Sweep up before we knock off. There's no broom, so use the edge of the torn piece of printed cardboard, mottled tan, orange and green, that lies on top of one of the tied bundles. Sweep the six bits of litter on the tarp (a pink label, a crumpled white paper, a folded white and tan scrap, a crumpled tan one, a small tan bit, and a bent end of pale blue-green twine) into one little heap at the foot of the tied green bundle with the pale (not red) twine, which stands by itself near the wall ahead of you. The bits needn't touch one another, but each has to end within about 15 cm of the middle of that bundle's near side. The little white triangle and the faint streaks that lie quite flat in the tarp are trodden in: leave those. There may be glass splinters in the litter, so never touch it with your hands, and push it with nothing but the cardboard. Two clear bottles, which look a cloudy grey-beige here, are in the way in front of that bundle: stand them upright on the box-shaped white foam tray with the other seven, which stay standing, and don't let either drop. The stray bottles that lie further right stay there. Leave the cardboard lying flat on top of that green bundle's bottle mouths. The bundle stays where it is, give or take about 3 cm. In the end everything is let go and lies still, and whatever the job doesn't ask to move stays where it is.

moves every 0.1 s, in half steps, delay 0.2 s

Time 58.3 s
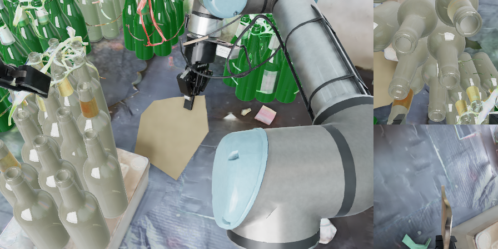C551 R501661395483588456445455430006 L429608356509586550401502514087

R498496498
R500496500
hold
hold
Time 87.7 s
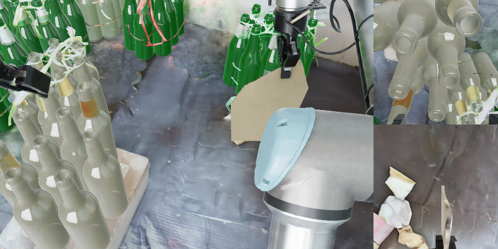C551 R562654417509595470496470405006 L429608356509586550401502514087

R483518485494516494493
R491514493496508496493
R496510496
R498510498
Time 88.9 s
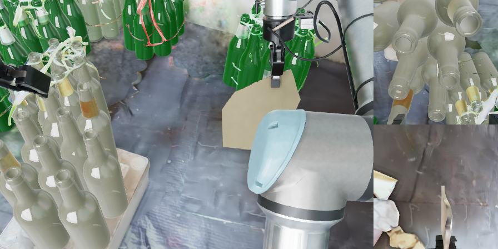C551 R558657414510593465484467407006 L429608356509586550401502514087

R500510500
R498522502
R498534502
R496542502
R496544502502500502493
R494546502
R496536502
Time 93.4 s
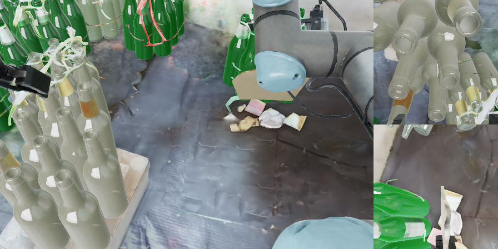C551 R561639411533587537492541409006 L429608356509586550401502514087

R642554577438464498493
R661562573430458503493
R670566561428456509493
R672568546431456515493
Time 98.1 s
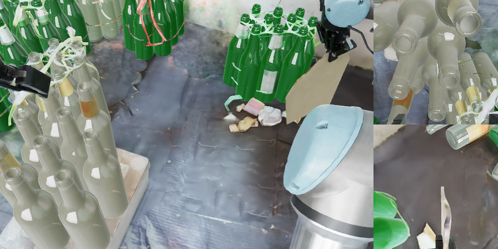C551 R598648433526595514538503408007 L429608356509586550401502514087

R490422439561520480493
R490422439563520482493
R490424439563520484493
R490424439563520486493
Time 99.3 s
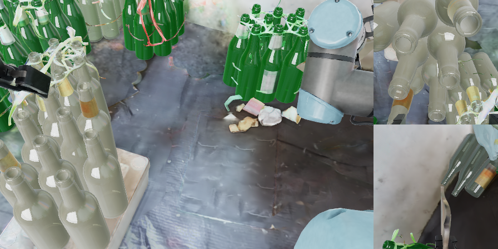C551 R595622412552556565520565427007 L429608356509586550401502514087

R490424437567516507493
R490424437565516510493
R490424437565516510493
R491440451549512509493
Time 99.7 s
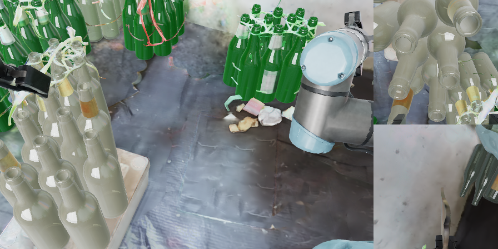C551 R594613405556538574514583446007 L429608356509586550401502514087

R494458466534508506493
R495474478520504503493
R497486488510502501493
R498490494
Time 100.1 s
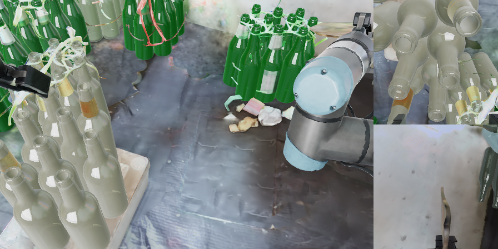C551 R594607400558526577509592463007 L429608356509586550401502514087

R498494496
R498496498
hold
hold
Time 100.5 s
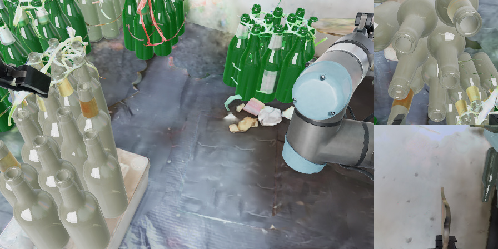C551 R593606399558524578508593465006 L429608356509586550401502514087

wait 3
R499500510502500500493
R495500538506500500493
R487502579512502501493
R477512628520504503493
R461528669526506504493
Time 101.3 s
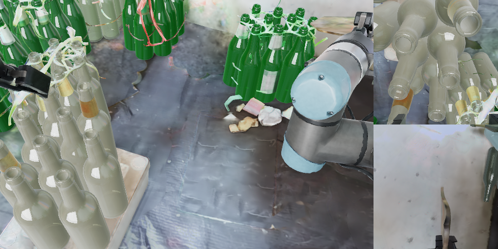C551 R593606401558523578509594466006 L429608356509586550401502514087

R445552700533506508493
R426582715539506509493
R408614715541506511493
R423598662533506510493
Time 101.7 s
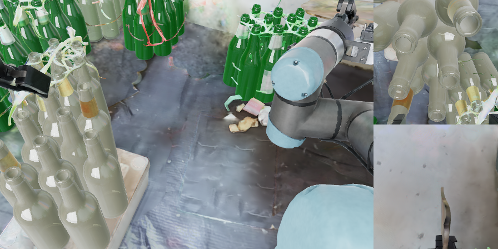C551 R588609422560515579506597477006 L429608356509586550401502514087

R414620646533506510493
R410634626531504512493
R407644613531504512493
R412642592529504512493
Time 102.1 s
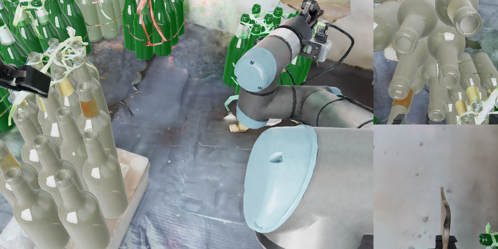C551 R578622442561506579501600491006 L429608356509586550401502514087

R430618567523502510493
R453582541515502507493
R471552522508500503493
R485528511
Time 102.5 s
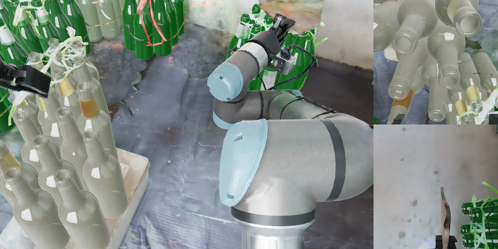C551 R568637453562500578497600502006 L429608356509586550401502514087

R492516507
R496508502
R498506502
hold
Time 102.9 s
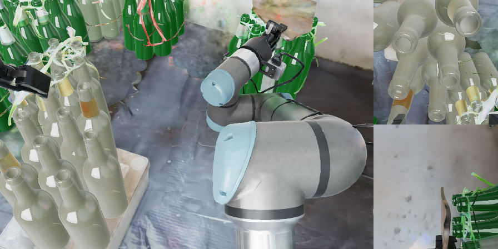C551 R567640454562499578496600504006 L429608356509586550401502514087

hold
hold
hold
R500500500
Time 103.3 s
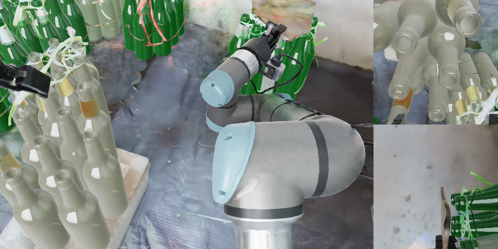C551 R566641455562499578496600504006 L429608356509586550401502514087

R500502500
R500504500
R502506500
R500508500
R500508500
R500508500
R500508500
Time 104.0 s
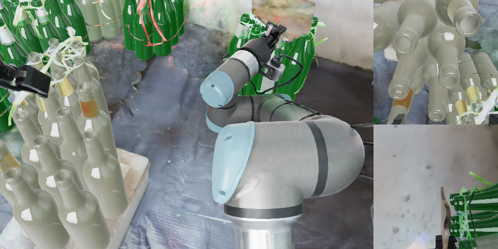C551 R566642455562499578496600504006 L429608356509586550401502514087

R500508500
R502508500
R500508500
R500508500
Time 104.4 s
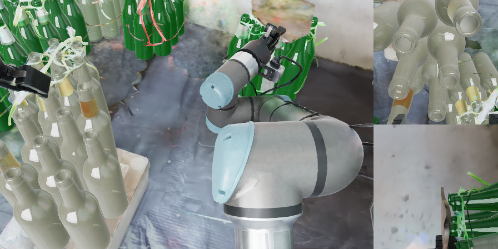C551 R566643455562499578496600504006 L429608356509586550401502514087

R500508500
R500508500
R500508500
R500508500
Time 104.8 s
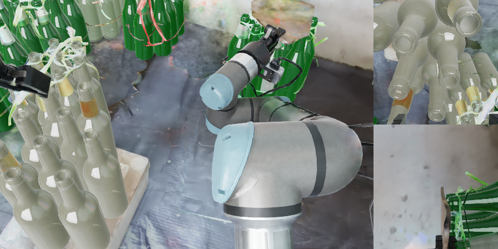C551 R566644455562499578496600504006 L429608356509586550401502514087

R500500500
R500500500
hold
hold
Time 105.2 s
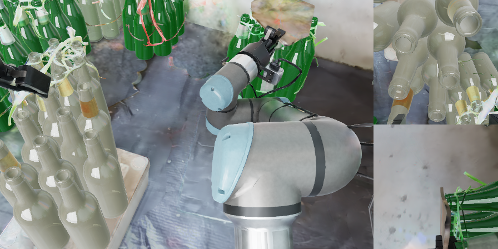C551 R566644455562499578496600504006 L429608356509586550401502514087

R500498500500500500540
R500498500500500500540
R500498500500500500540
R500498500500500500540
R500498498500500500540
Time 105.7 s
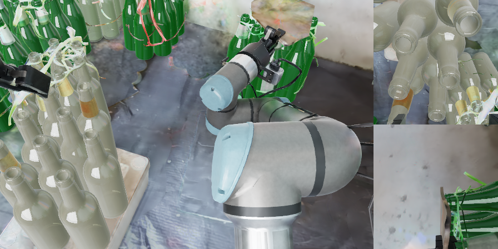C551 R566644455562499578496600504016 L429608356509586550401502514087

R498498498500500500540
R491498491500500500540
R485498481500500500540
R480498473500500500533
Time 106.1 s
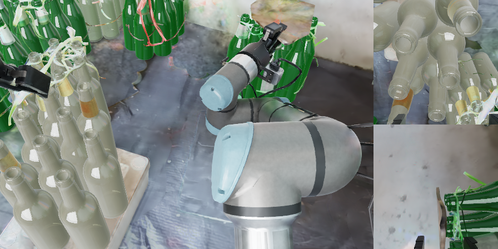C551 R566644454562499578496600504054 L429608356509586550401502514087

R476498468500500500520
R458478447500500500506
R443456428
R428432409
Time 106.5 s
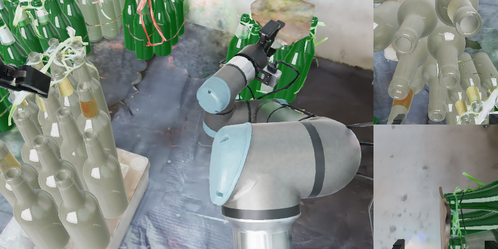C551 R564644451562500578496600504086 L429608356509586550401502514087

R417414395
R419396395
R423384399
R443406426
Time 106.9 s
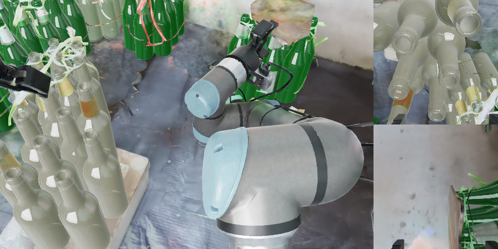C551 R555636440562499578496600504087 L429608356509586550401502514087

R463434450
R480462471
R491482485
R495492492
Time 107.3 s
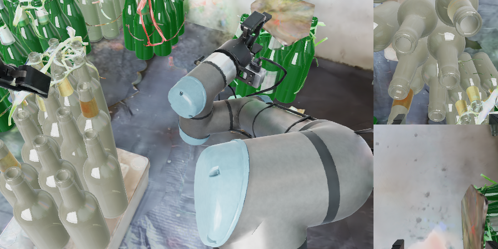C551 R548625432562499578496600504087 L429608356509586550401502514087

R498496498
R500500500
hold
R502504502
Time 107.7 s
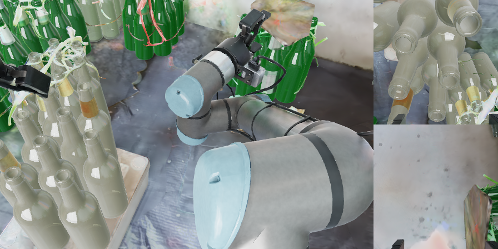C551 R547624431562499578496600504087 L429608356509586550401502514087

R502504502
R502504502
R502504502
R502504502
R502504502
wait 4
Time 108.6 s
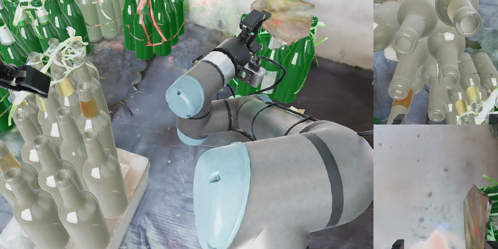C551 R548624431562499578496600504087 L429608356509586550401502514087

hold
hold
hold
hold
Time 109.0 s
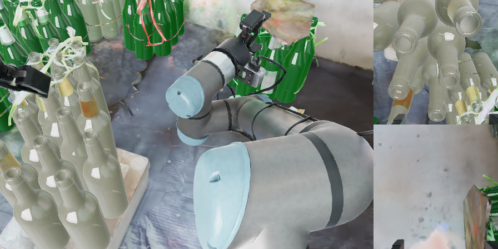C551 R548624431562499578496600504087 L429608356509586550401502514087

hold
hold
hold
hold
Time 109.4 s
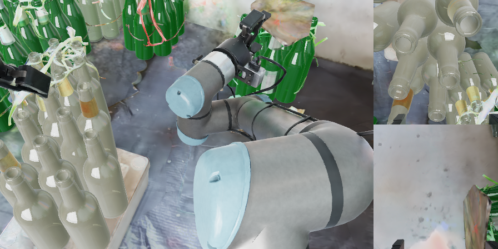C551 R548624431562500578496600504087 L429608356509586550401502514087

hold
hold
hold
hold
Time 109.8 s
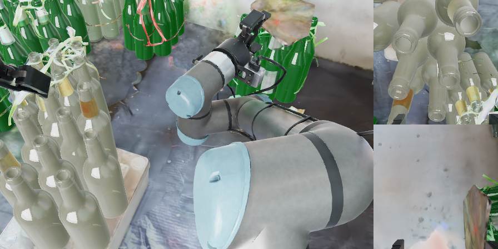C551 R548624431562500578496600504087 L429608356509586550401502514087

done
